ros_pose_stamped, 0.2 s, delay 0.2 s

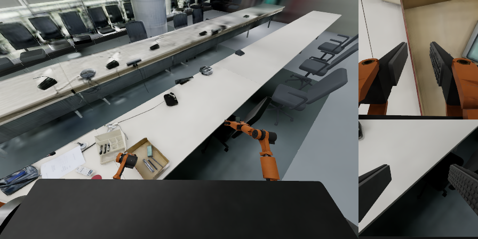R 625 -395 297, 76 1 -65, -2 -100 -3, 73. L 380 372 108, 29 16 -94, 59 -81 4, 31. Base. Camera 58 0 1043, 61 0 -79, 1 -100 0
right_pose: {position: {x: 0.6251, y: -0.3947, z: 0.2969}, orientation: {x: -0.909, y: 0.013, z: -0.416, w: 0.010}}
right_gripper: {position: 0.0726}
left_pose: {position: {x: 0.3795, y: 0.3718, z: 0.1075}, orientation: {x: -0.937, y: -0.307, z: -0.164, w: 0.034}}
left_gripper: {position: 0.0314}
base: {forward: 0.0000, left: 0.0000, turn_left: 0.000}

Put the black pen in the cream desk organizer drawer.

left_pose: {position: {x: 0.3753, y: 0.3135, z: 0.1079}, orientation: {x: -0.930, y: -0.343, z: -0.127, w: 0.030}}
left_gripper: {position: 0.0326}
base: {forward: -0.0003, left: 0.0000, turn_left: 0.001}
